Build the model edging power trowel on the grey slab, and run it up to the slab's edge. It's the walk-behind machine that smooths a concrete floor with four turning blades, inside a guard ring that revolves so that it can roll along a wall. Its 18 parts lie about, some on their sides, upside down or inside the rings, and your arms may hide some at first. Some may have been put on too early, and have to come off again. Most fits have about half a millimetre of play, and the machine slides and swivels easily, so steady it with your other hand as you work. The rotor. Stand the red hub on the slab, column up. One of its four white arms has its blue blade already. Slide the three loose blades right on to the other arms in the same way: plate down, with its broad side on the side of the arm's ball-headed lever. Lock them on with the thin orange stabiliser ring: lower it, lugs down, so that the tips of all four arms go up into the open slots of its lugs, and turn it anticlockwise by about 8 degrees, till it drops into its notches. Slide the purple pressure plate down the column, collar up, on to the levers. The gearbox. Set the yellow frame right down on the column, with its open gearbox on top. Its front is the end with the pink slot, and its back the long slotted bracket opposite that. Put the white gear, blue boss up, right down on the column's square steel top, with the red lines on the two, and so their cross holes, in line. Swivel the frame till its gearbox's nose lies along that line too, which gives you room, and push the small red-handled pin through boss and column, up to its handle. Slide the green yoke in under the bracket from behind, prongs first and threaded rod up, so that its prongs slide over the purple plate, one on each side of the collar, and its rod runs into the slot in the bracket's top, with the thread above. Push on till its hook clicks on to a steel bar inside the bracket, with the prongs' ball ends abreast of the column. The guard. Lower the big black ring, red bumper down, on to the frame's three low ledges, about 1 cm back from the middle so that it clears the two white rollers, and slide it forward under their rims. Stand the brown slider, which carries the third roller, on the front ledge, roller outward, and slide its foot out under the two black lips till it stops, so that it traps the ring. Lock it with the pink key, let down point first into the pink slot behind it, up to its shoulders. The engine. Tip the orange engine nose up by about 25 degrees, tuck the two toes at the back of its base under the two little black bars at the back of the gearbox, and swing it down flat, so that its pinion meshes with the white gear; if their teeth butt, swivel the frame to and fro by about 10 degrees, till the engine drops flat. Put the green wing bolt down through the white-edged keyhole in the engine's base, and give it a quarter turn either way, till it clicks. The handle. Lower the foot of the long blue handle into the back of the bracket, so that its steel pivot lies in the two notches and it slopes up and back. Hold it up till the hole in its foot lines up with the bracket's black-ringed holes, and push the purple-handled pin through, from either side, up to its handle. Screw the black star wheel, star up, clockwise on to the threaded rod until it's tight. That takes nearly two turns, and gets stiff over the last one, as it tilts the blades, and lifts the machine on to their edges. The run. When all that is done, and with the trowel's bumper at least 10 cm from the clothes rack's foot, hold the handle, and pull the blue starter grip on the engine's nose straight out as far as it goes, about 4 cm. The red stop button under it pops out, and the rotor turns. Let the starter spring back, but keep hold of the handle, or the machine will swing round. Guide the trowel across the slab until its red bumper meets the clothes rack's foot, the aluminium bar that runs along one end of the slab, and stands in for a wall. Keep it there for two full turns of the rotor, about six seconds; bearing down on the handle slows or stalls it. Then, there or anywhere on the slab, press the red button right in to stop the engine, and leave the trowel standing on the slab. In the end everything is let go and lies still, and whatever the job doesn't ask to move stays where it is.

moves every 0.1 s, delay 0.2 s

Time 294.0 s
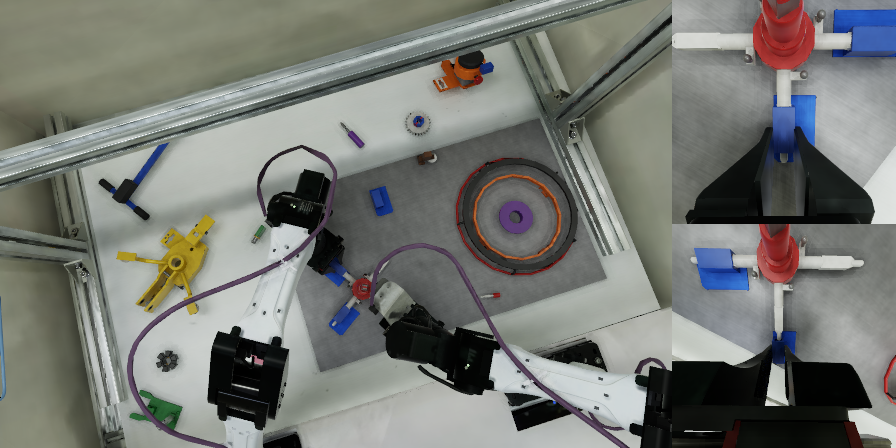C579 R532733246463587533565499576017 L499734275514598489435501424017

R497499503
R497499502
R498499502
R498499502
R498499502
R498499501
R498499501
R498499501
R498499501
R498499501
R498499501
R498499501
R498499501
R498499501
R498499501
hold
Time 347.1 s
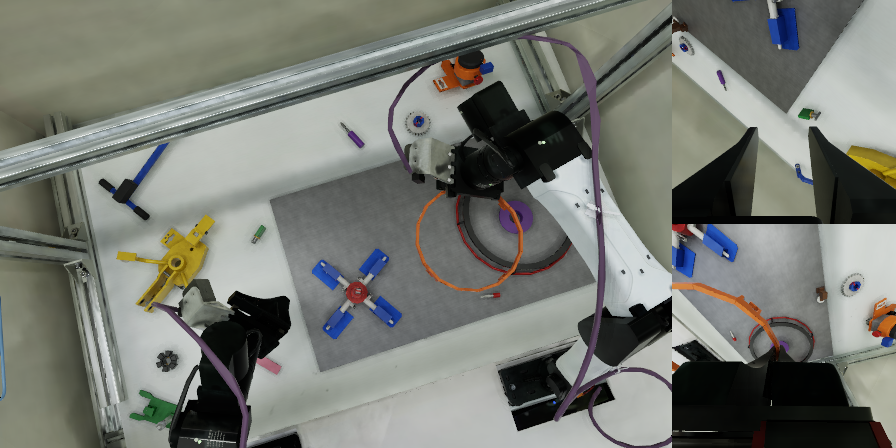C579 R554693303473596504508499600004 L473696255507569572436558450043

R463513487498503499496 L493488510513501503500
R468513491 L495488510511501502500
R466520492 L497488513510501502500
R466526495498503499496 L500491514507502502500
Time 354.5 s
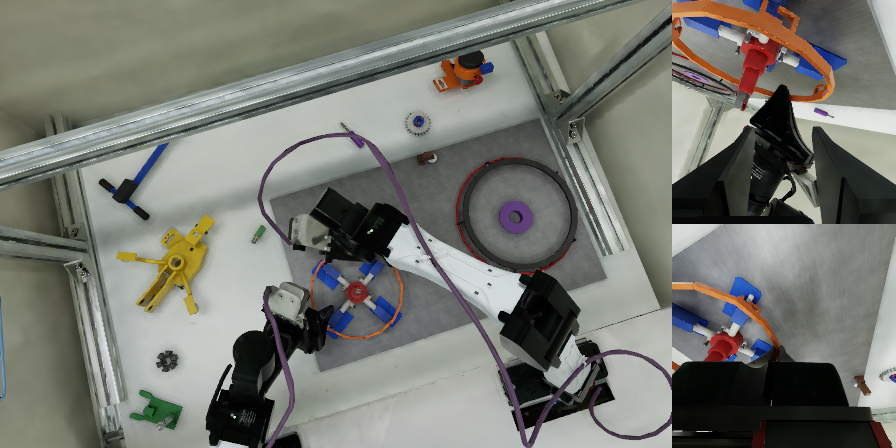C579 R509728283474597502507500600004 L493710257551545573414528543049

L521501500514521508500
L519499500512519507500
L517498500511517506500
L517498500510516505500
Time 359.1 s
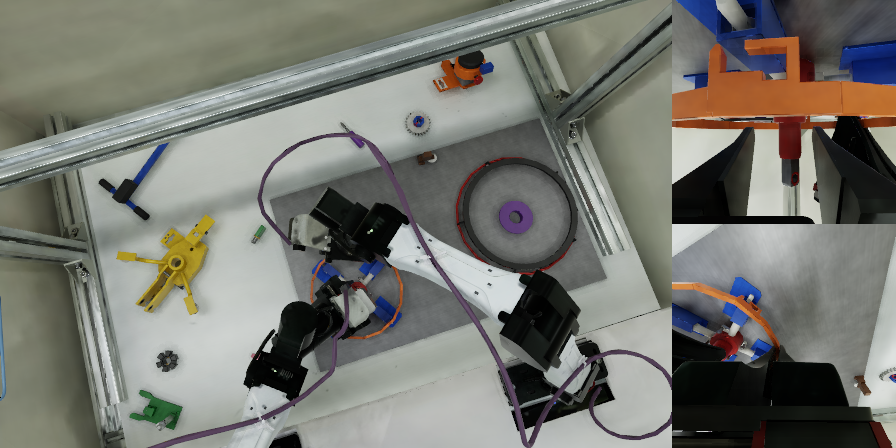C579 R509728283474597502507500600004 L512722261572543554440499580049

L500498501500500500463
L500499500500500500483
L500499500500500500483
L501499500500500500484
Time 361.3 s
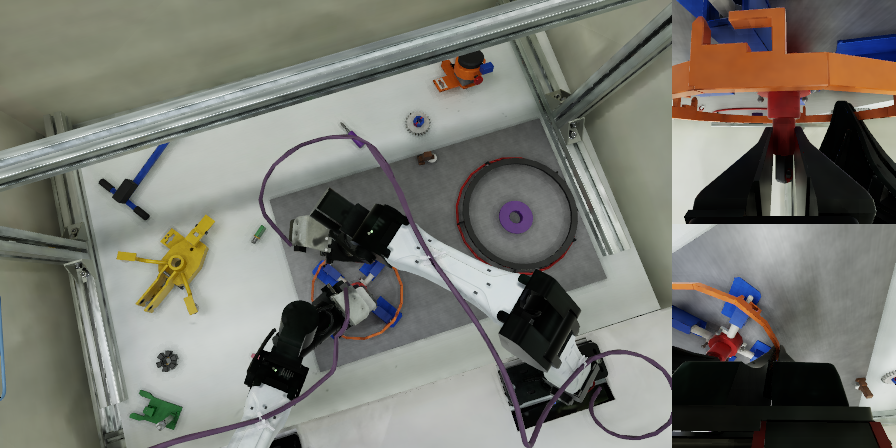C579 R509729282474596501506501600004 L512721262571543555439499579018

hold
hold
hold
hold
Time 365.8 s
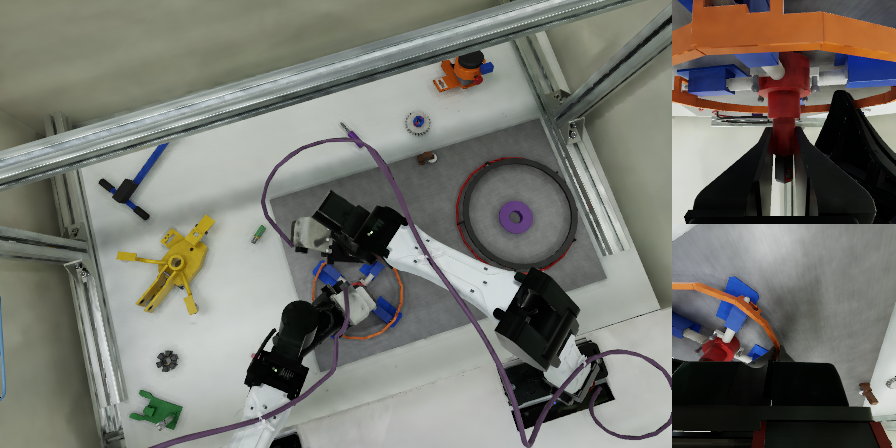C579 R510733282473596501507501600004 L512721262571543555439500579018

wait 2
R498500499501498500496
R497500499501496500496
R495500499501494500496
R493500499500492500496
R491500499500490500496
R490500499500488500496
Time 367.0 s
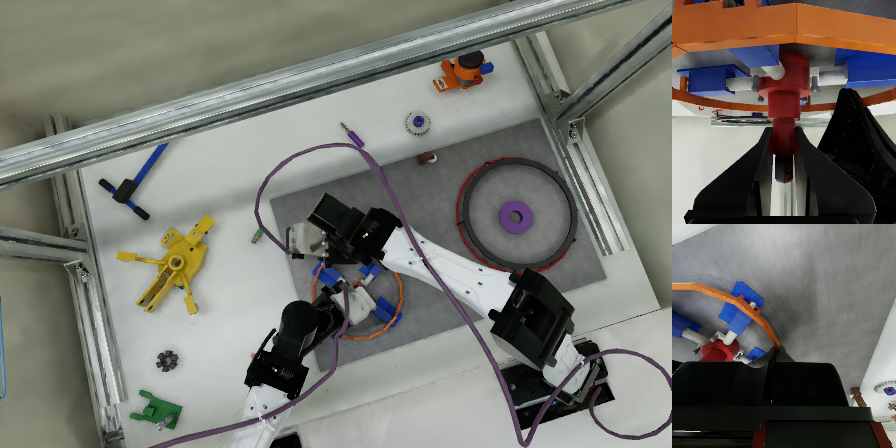C579 R508733282473596500497499600004 L512721262571543555439500579018

R496502499499494500496
R496501498499495500496
R496501498499496500497
R496501498499496500497
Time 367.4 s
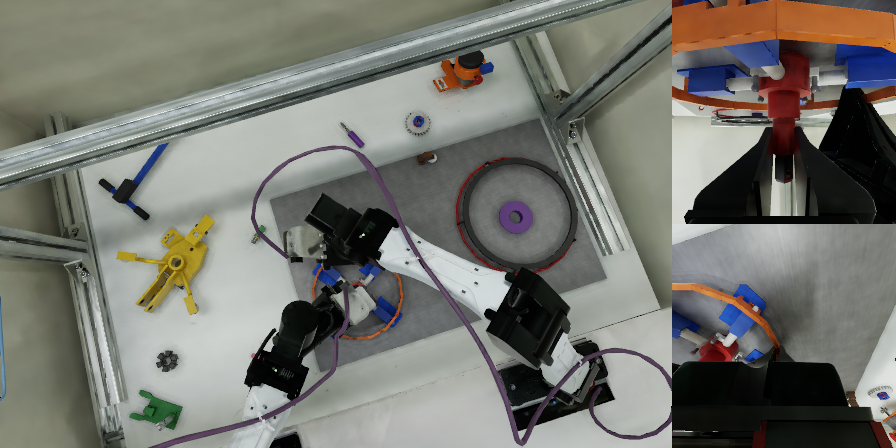C579 R507734282473596499493499600004 L512721262571543555439500579018

R496501499499496500497
R496501499499496500497
R497501499499497500497
R498501499
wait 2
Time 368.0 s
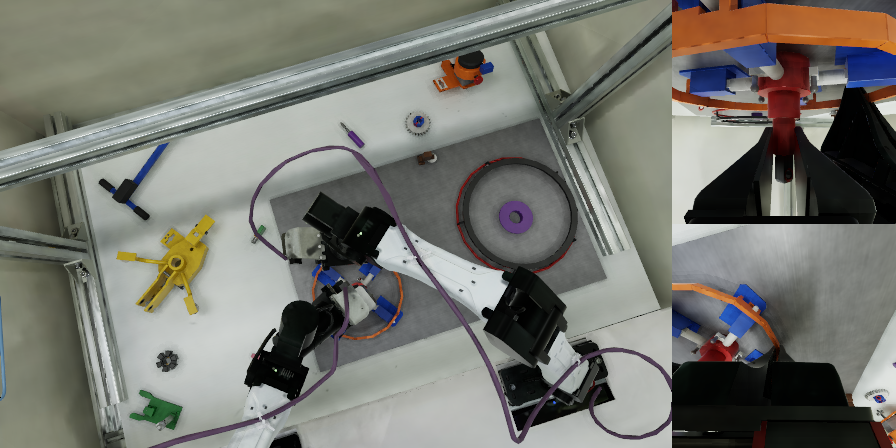C579 R506734282474596497490500599004 L512721262571543555439500579018

hold
R499500499500499500497
R498499499501498501497
R497499499501497501497
R496499499502496501497
R496500499502495501497
R496501499502495501497
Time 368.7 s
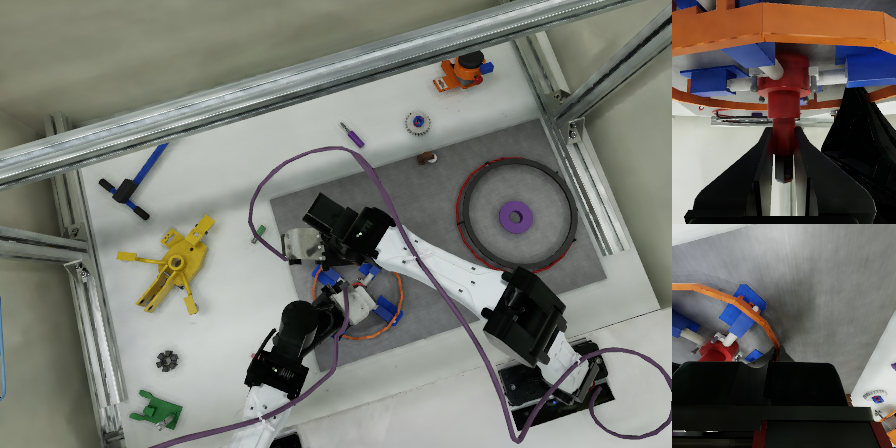C579 R506734282473596497488500599004 L512721262571543555439500579018

R496501499501496501497
R497501499501497500497
R497501500
R497501500
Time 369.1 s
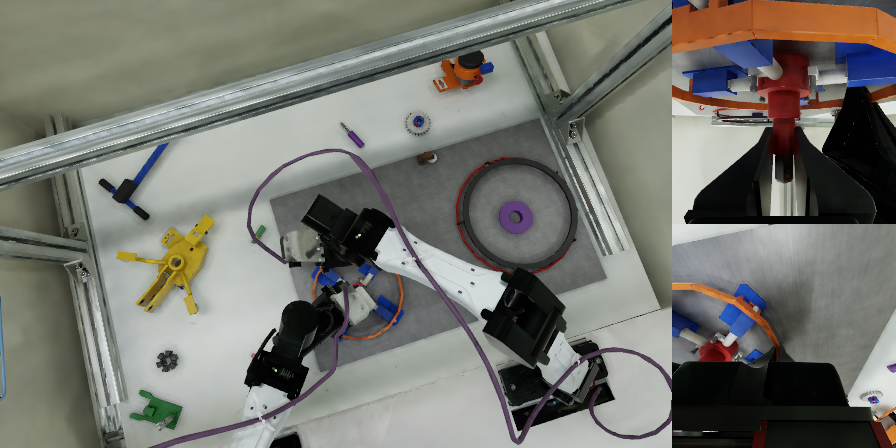C579 R505734282473596497486499599004 L512721262572543555439500579018

R498501500
hold
hold
hold
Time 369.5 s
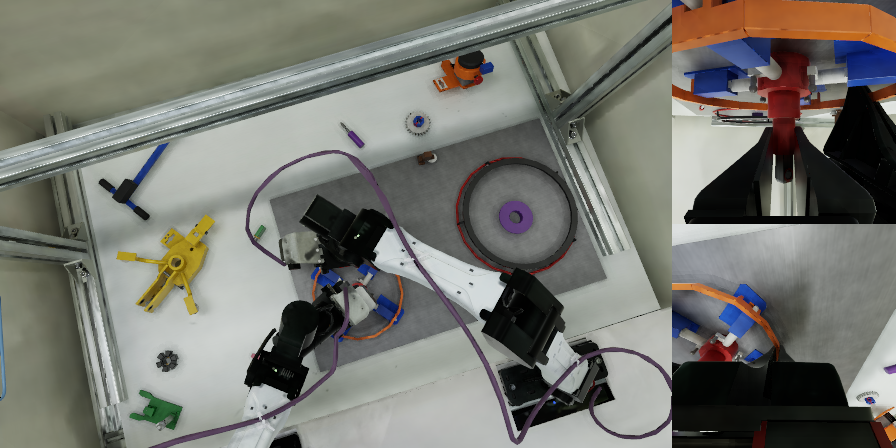C579 R505734281474596497484499599004 L512721262572543555439500579018

R500500501
R501499501
R502499502
R502498503
R503498502500501500527
R502498502500501500527
R503498502500501500524
R505495503
R506493504
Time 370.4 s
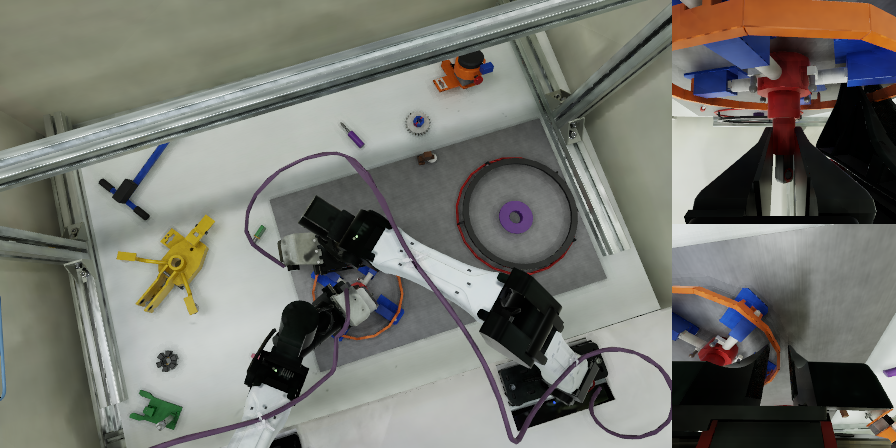C579 R504735281473596496482499598029 L512721262572543555440499580018

R506493504
R505493503
R505492502
R505492502
R507486502
R508481503
R508472503
R507464503
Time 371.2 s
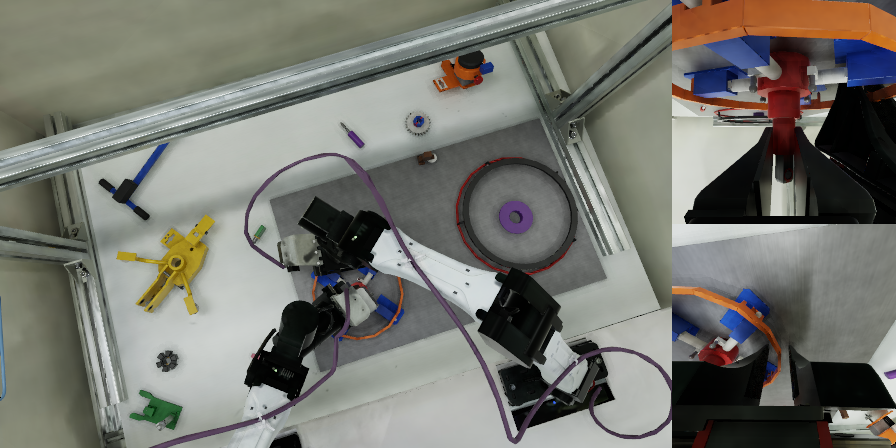C579 R505735281474596496482500598030 L512721262572543555440499580018

R504462503
R502463503502501503500
R507463506504502504500
R512463509505503505500
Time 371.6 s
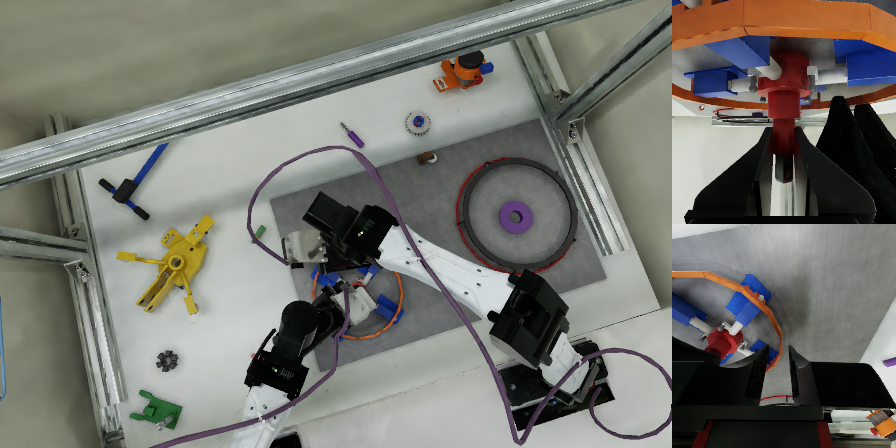C579 R507729281475597495483500599030 L512721262572543555439499579018

R522453514508505507500
R532446518511507509500
R541447520514510511500
R544451522517511513500
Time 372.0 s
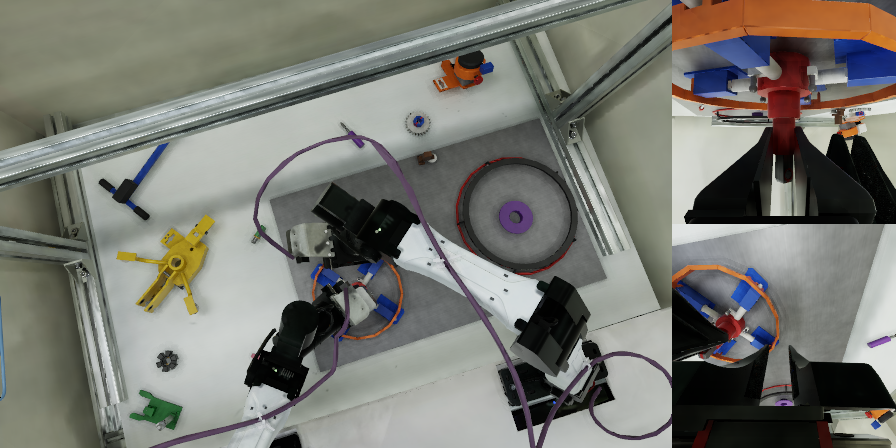C579 R511718283470595500487496599030 L512721262572543555439499579018

R532467519515509511500
R518480517513506508500
R505492515510503506500
R502501511507502503500
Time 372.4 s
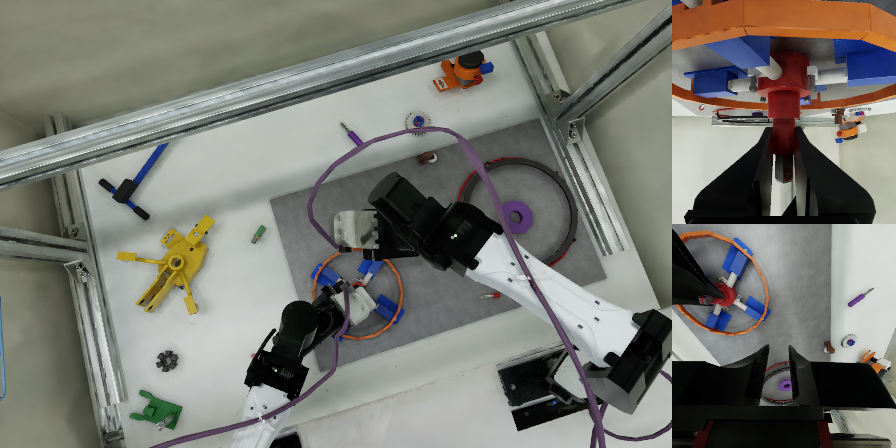C579 R525703287461591514498483599030 L512721262572543555439499579018

R505501510506503503500
R506495511507503504500
R505491511507503505500
R502491510507502504500
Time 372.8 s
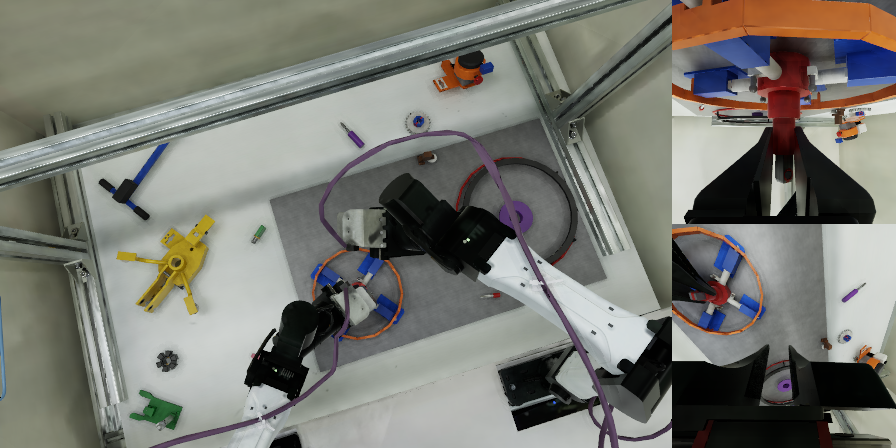C579 R527704288460590518500480598030 L512721262572543555439499579018

R499494509505501503500
R498498507504501502500
R499500506504501501500
R499500506504501501500
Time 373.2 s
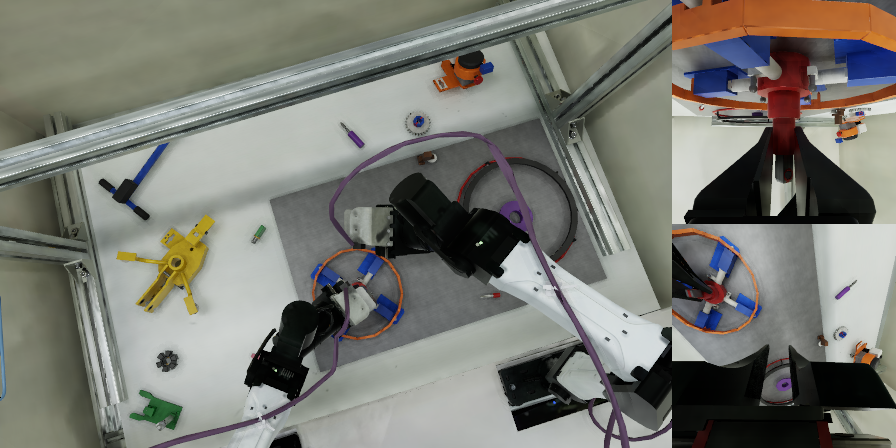C579 R528702289457588521502477597030 L512721262572543555439499579018

R499500506503501501500
R498498505503500501500
R498497504
R499497503
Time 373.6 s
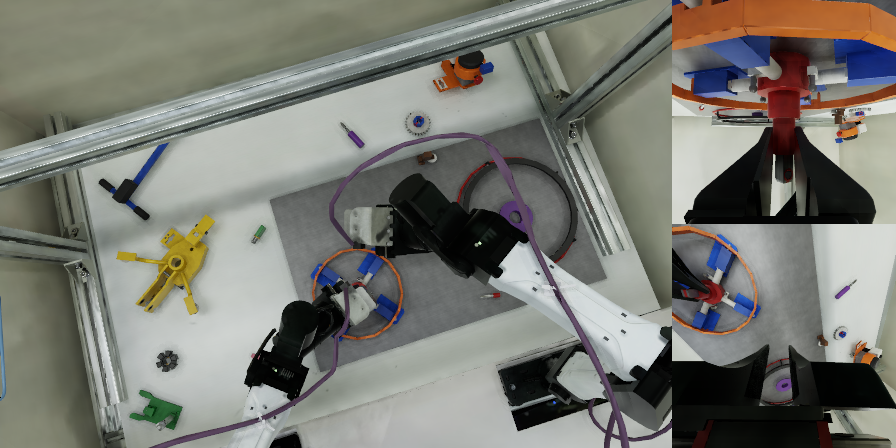C579 R528702289457588522502476597030 L512721262572543555439499579018

R500498501
hold
hold
hold
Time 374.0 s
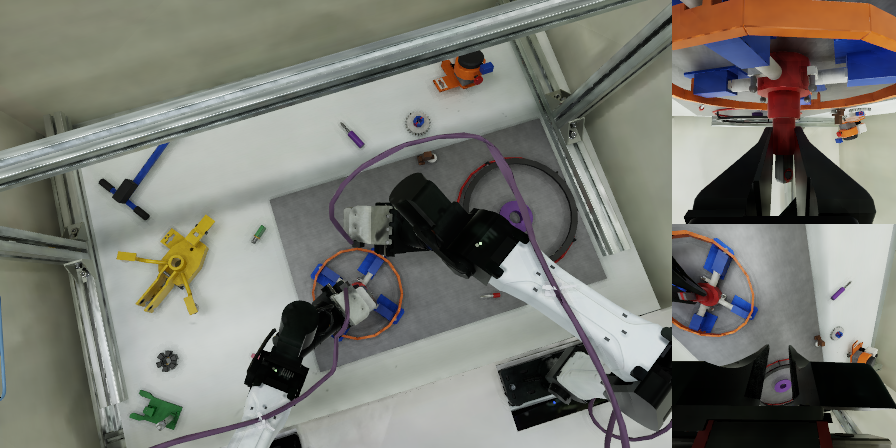C579 R528701290457587524503474597030 L512721262572543555439499579018

L500500500500497500490
L501500501500494500490
L501500501500489500490
L500500502500485499490
L498500502500481499490
L496500503501479499490
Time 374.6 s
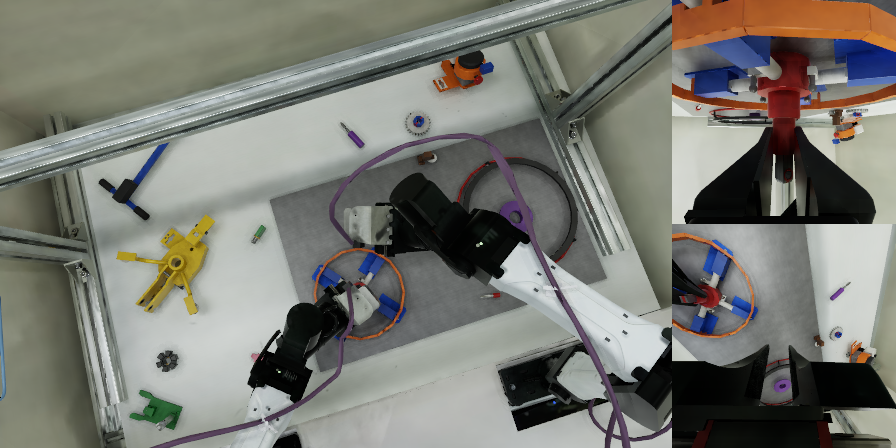C579 R528701290457587524502474597030 L514721262569543558436499577018

L494500504501477499490
L492500505501476499490
L490500506501475499490
L490500506501475499490
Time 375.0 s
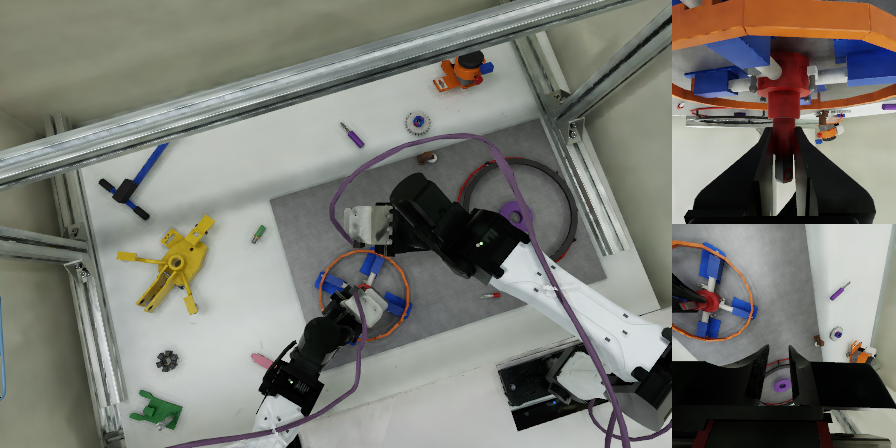C579 R528701290457587524503474597030 L516721261560543567426499567018

L489500506501475499490
L488500507501474499490
L488500507501474499490
L489501507500473499490
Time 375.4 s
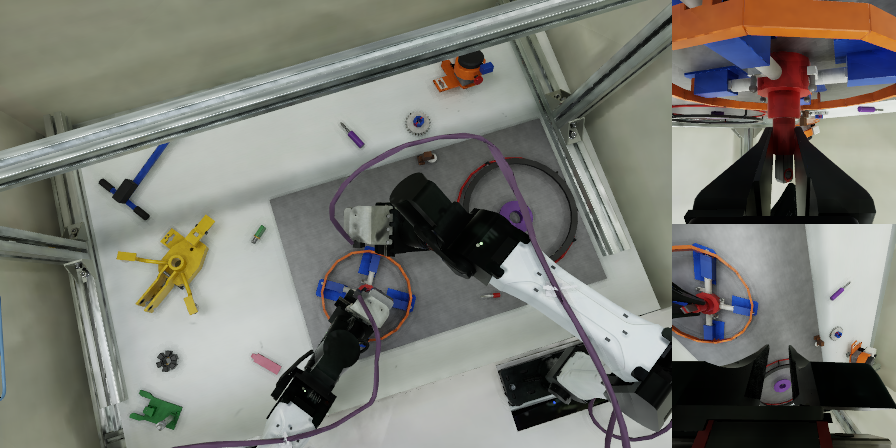C579 R528701290457587524503474597030 L516721261547543577415499553018

L490501508500473499490
L491500509500473499490
L490501510500472500490
L489501508500471500490
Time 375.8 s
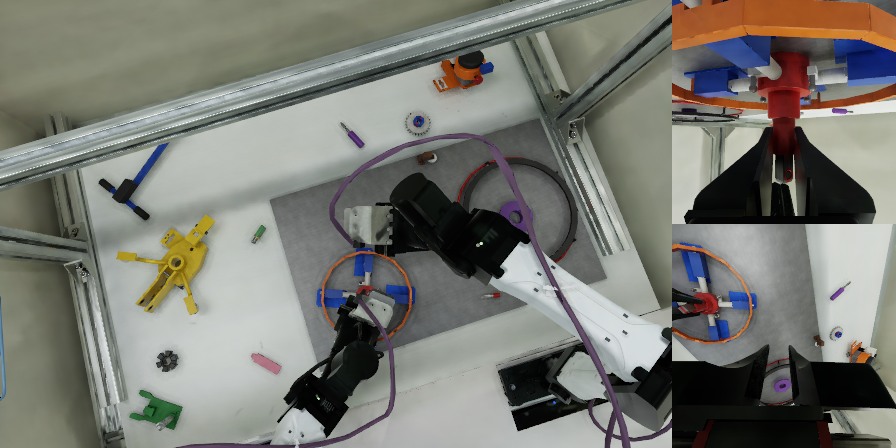C579 R528701290457587524502474597030 L516721261532543584407500536018

L488502507500470501490
L487503506500470501490
L486504505500470502490
L484505504500470502490
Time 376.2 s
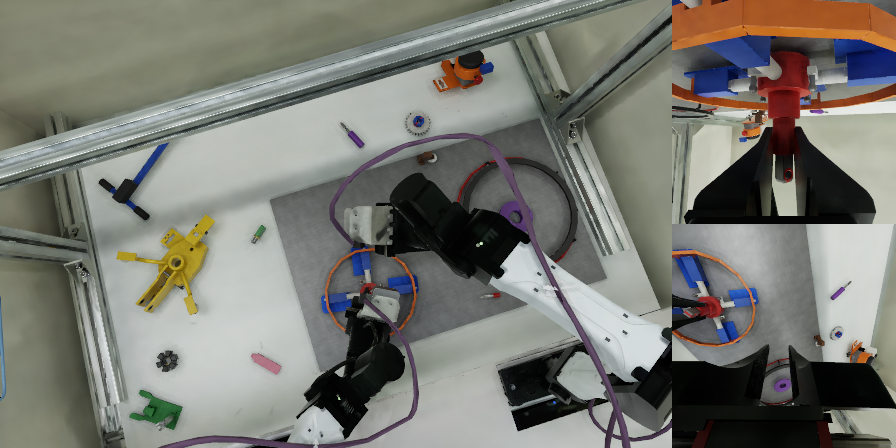C579 R528701290457587524502474597030 L518720262515543589401502516018

L483505502500473503490
L482506501501476504490
L481506500501482505490
L481506500501486506490
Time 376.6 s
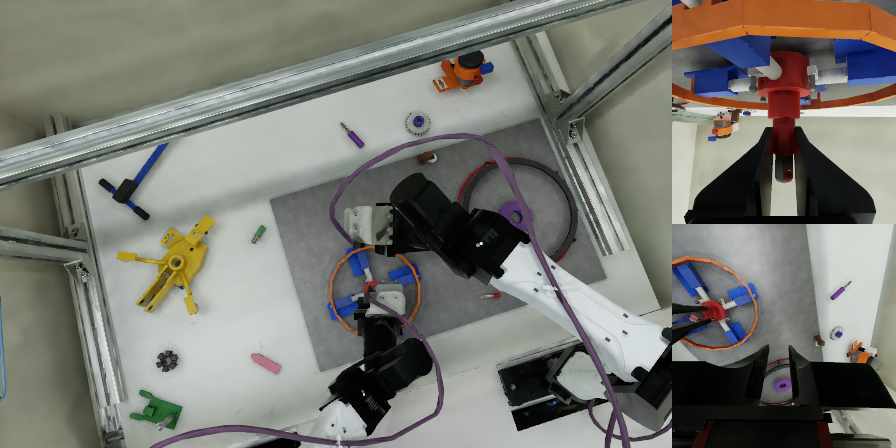C579 R528701290457587524502474597030 L519719264498544590400504496018

L483504500501490506490
L485503500501491506490
L487503501501493506490
L487503501501493506490
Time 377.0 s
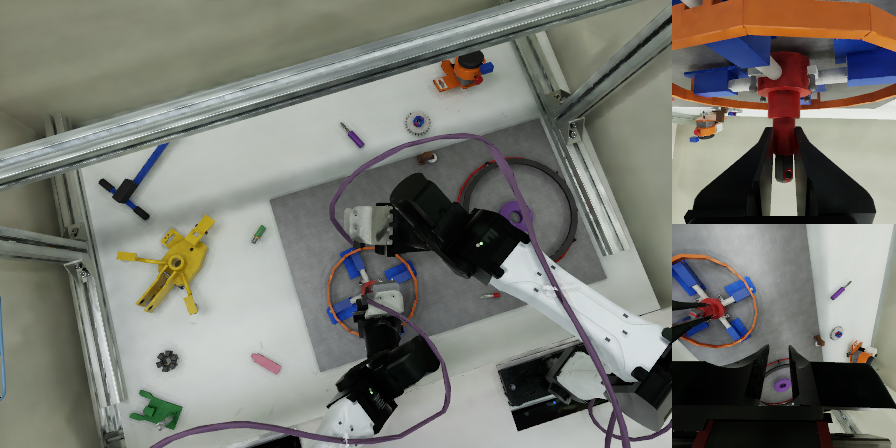C579 R528701290457587524502474597030 L517720263491544589401504488018

L488503501501494505490
L490501500501496504490
L493500500501497503490
L496500500
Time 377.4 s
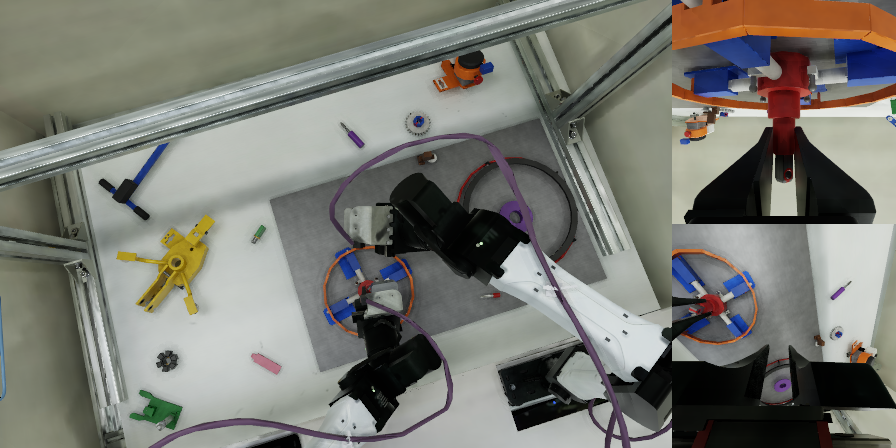C579 R528701290457587524502474597030 L515721264486544589401501484018

hold
hold
hold
hold
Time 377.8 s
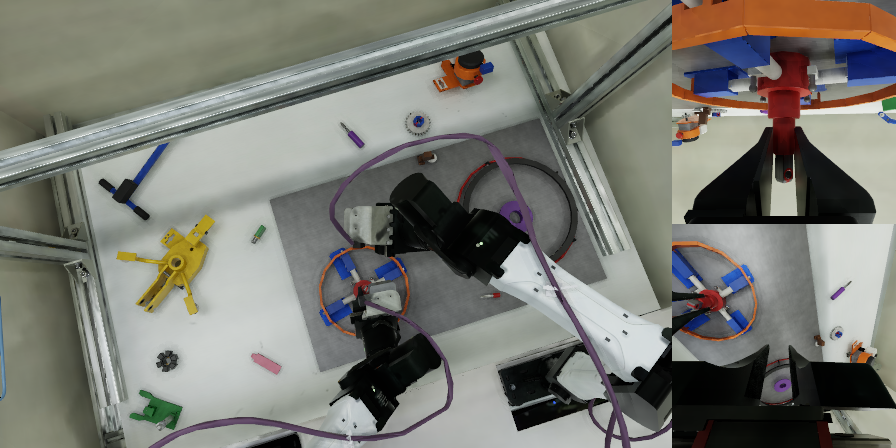C579 R528701290457587524502474597030 L514721264483543589402499481018

R511507506500501496540 L501500500500501500526
R522513511501502492540 L501500500500501500526
R533520515500502488540 L501500499500501500525
R541526516500501484517 L502501498
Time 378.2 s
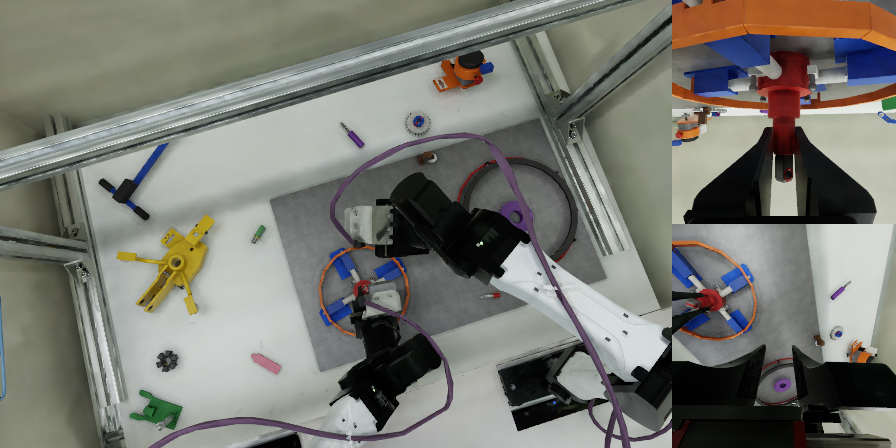C579 R529701291457587525503474597055 L514720264483542589402499481029

R543530514499500482513 L502502497
R545532512498499481500 L502500494
R545534510497498480500 L502498491
R547535509495498480500 L502497489
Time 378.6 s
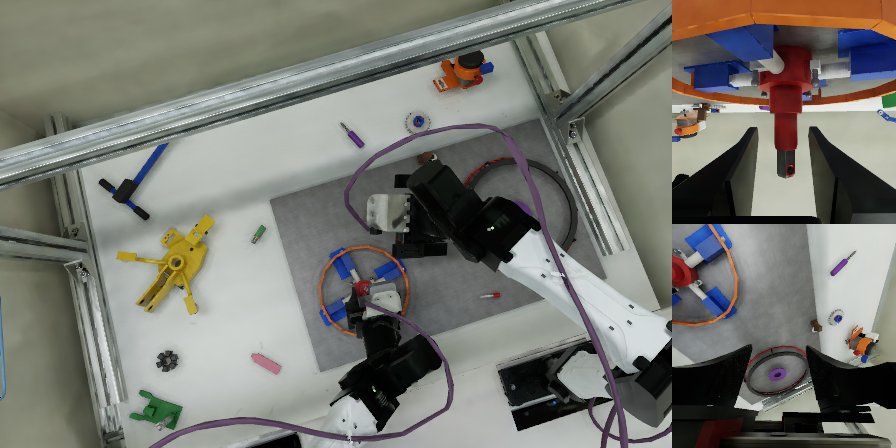C579 R540705296468591528503472596085 L514720264482541589402500481043

R535530505495498483500 L500496490
R536529503494497483500 L499492487
R539528501494497483500 L499487483
R546531501493497481500 L500484479
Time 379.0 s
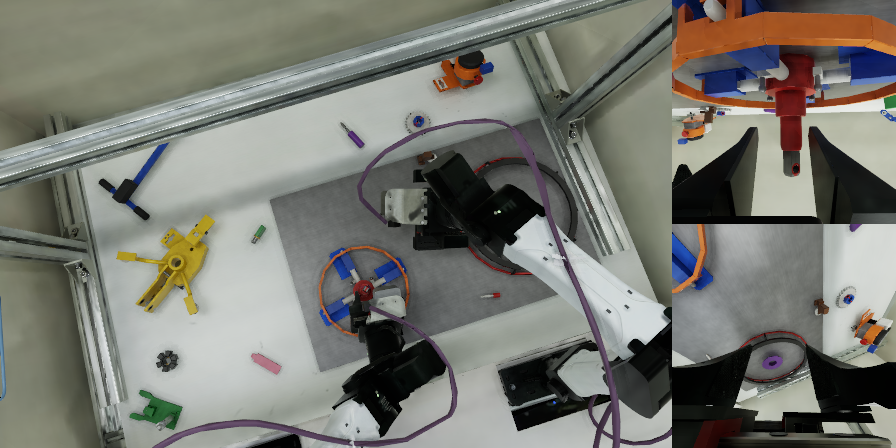C579 R552710300481594527500473596086 L515720262484542589402499483043

R539528499493498483500 L499487483
R539526498492497483500 L497489482
R540526496491496482500 L495492479498497501500
R548527494489496481500 L496490475498498501500
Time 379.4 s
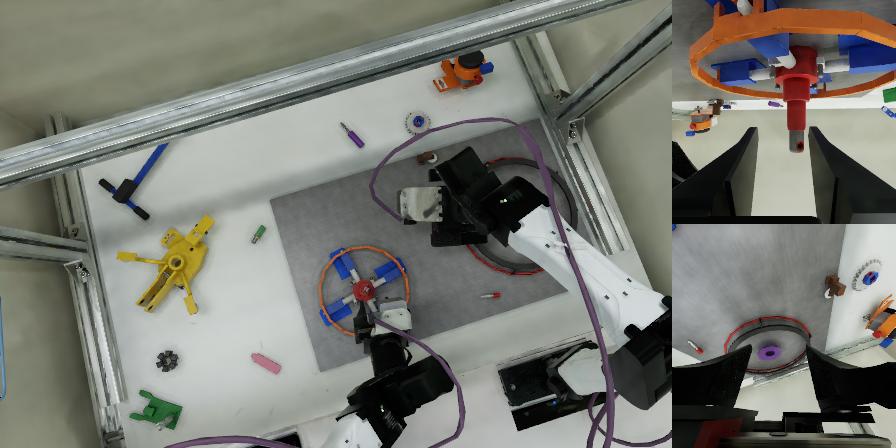C579 R562715302493597524497476597086 L518716257485541590401501484043

R540524494490497484500 L495491480
R539523491489496484500 L492492485
R535520490489496485500 L490496489498497502500
R536521488489496485500 L492497490498498502500
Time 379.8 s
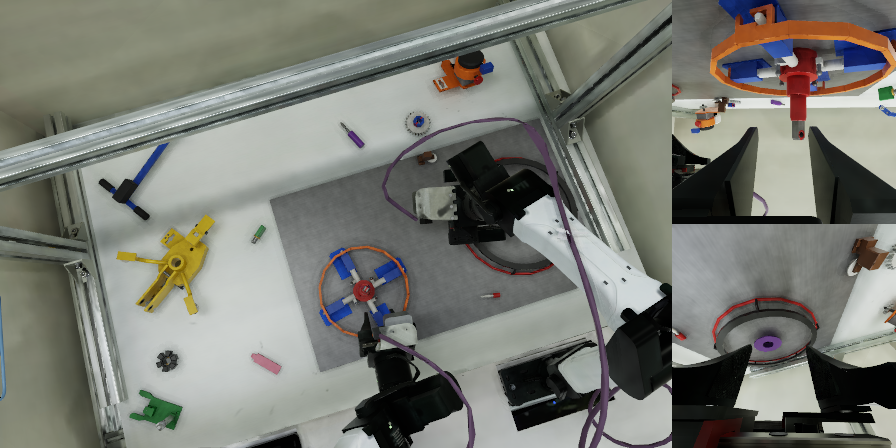C579 R573719303504598519493481598086 L519713252486542590401501484043

R535521488488497485500 L494496490
R528518488490497487500 L494497492
R523515489490496489500 L493497494
R521514488491497490500 L493497496
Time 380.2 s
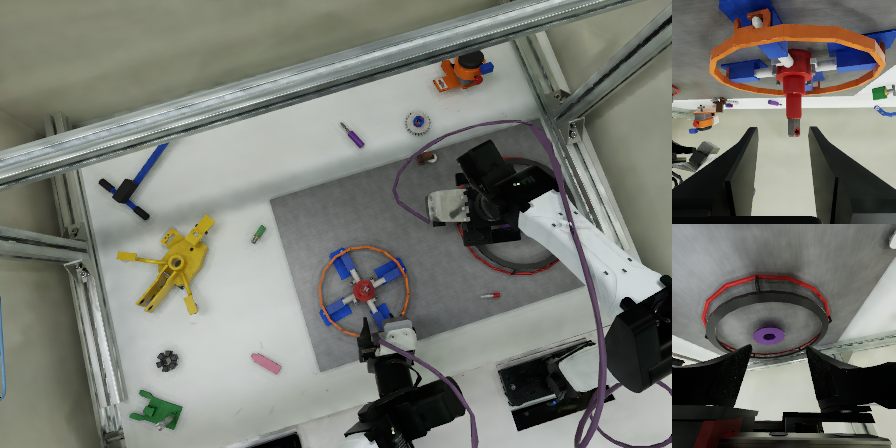C579 R582722302513598515490487599086 L519713250484542589402500483043

R520514488490497491500 L493497497
R519514487490498491500 L494496497
R518514487490498491500 L494497497
R518513487490498491500 L495497498
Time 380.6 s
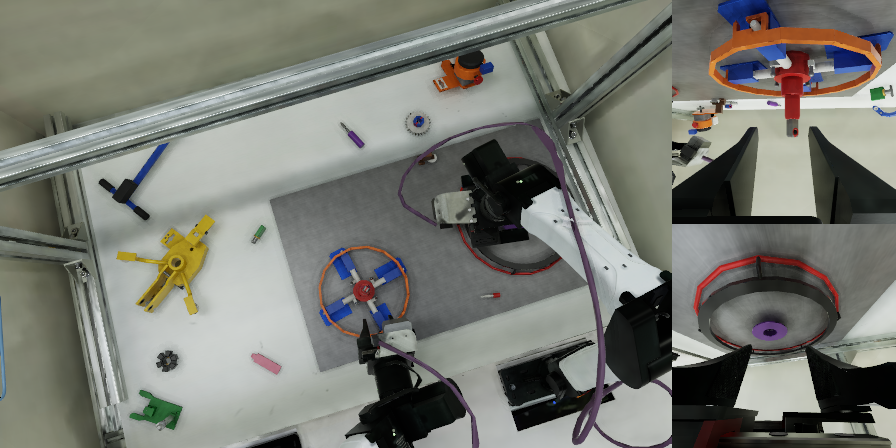C579 R586723302517598512488490599086 L518713249484543589402500482043

R518513487490498491500 L496499499
R516513488491498492500 L498500499
R513512488492498493500
R510512488492498494500
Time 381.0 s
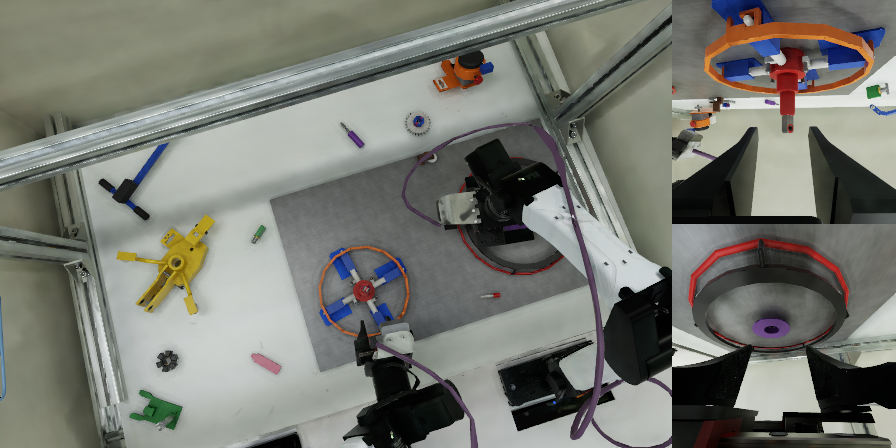C579 R589723302520597510487492599086 L517712249483543589402500482043

R508511489493499495500
R507510489493499495500
R507510489493499495500
R507509490493499496500
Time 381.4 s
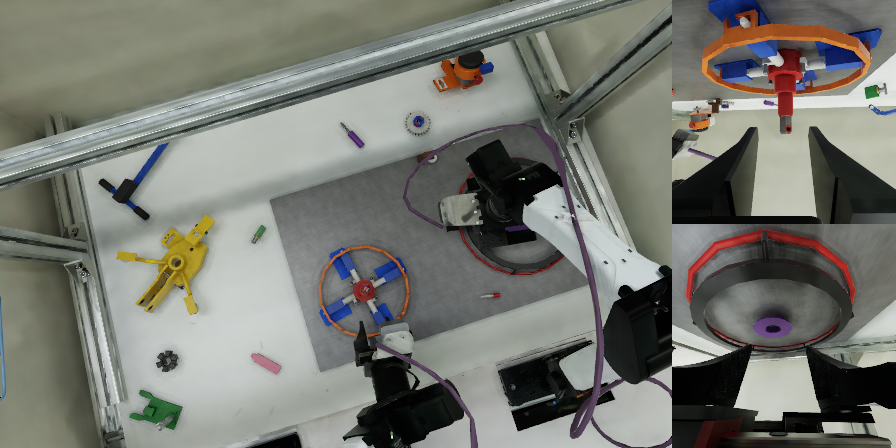C579 R590724301522597509486494599086 L517712248483543589402499482043

R505506492495499497500
R503502496
hold
hold
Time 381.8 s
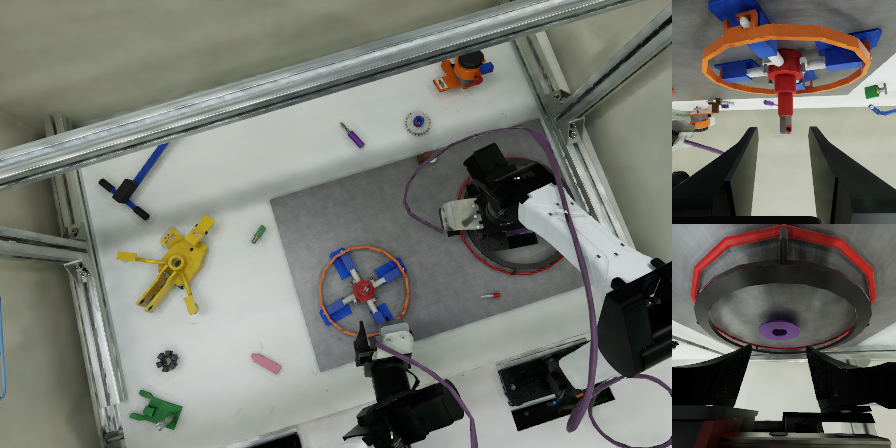C579 R591727299525597504485500599086 L517712248483543589402499482043

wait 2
R500505501
R501511502
R501511502
R500513505
R498513508503500501500
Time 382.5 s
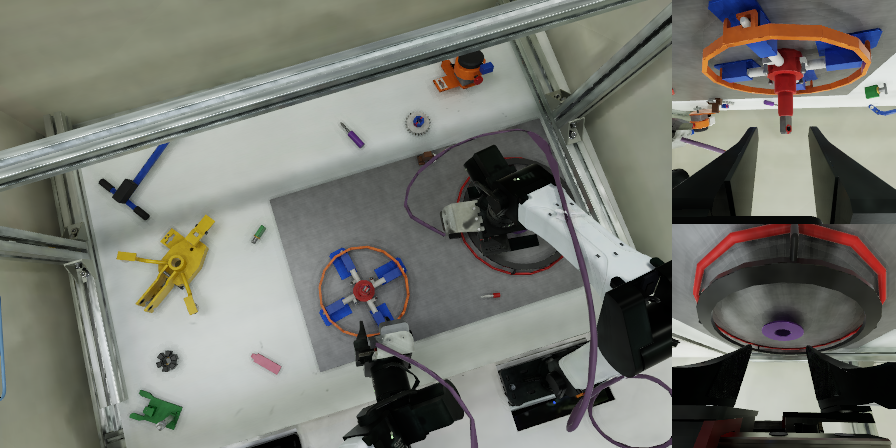C579 R592728297526596502485502599086 L517712248483543589402499482043

R498513508503500502500
R498513508503500502500
R498510508503500502500
R498509508503499502500
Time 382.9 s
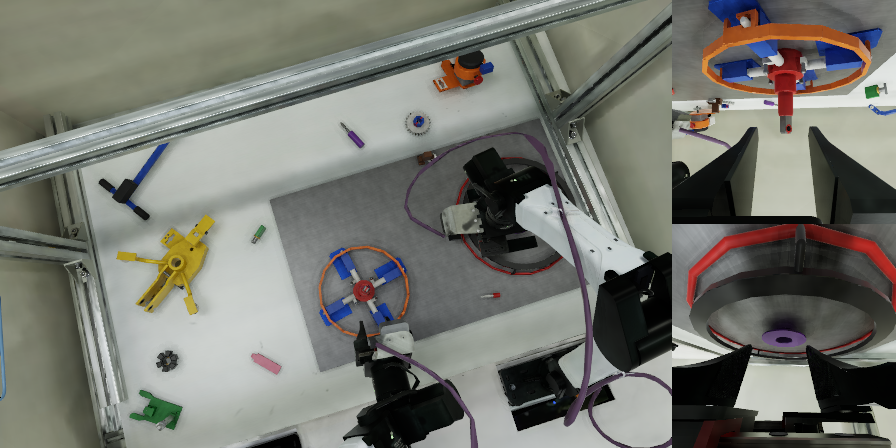C579 R593731297527596501485503599086 L517712248483543589402499482043

R498510507503499501500
R498510507503499501500
R498508507503500501500
R497505507503500502500
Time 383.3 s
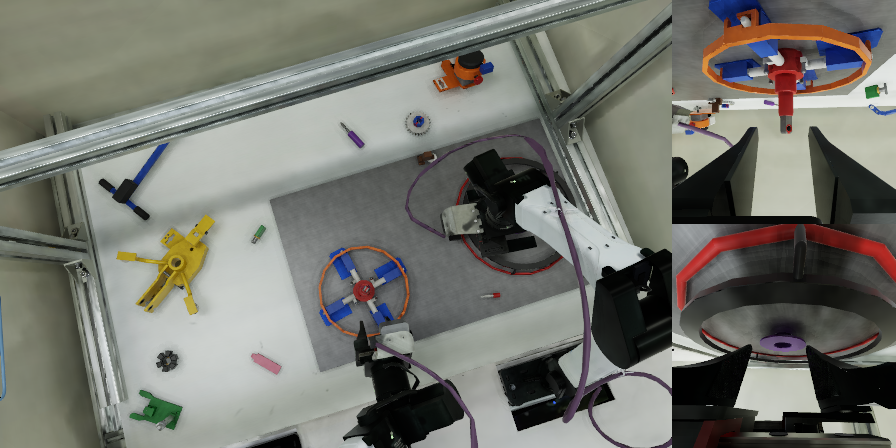C579 R593733298526596502485503599086 L517712248483543589402499482043

R497503507503500502500
R497502506503500501500
R497502506
R497502505
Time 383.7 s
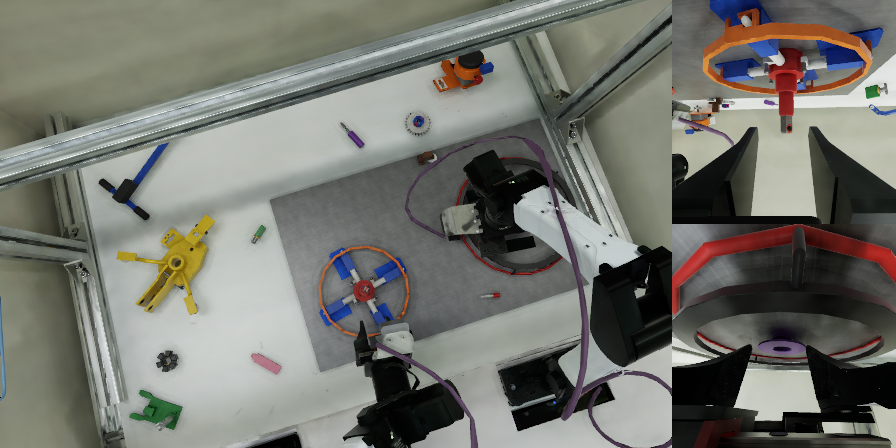C579 R594735298526596502485502599086 L517712248483543589402499482043

R497502504
R498502503
R499501501
hold
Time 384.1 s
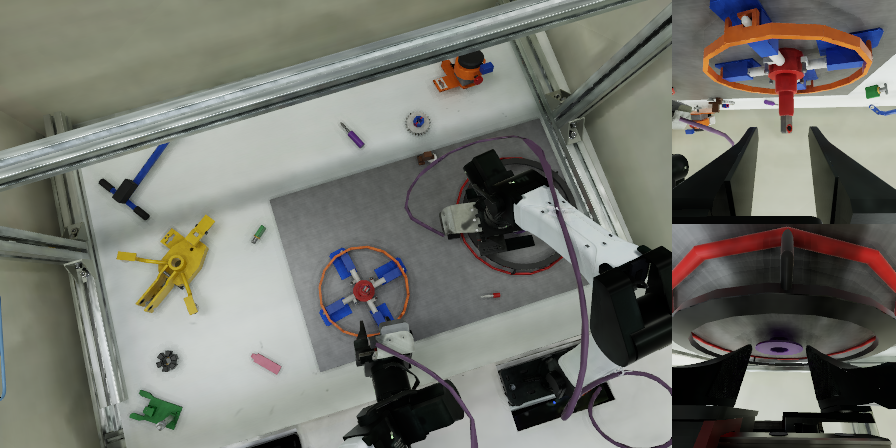C579 R593735299526597504485500599086 L517712248483543589402499482043

hold
hold
hold
R499499500500500500460
R499500500500500500460
